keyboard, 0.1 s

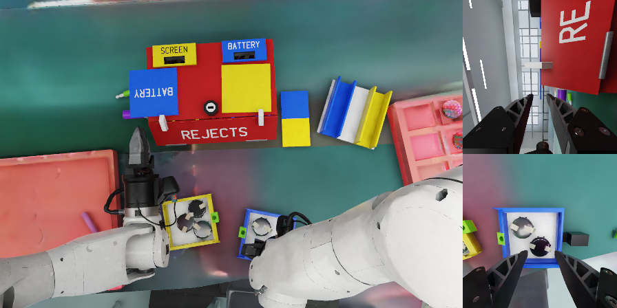R 53 814 -141, 0 100 0, 98 0 -18, 48. L -242 757 116, -5 0 100, 0 100 0, 25. Camera 868, -5 99 9, 100 5 0

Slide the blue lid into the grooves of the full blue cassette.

R> x1 L> x1
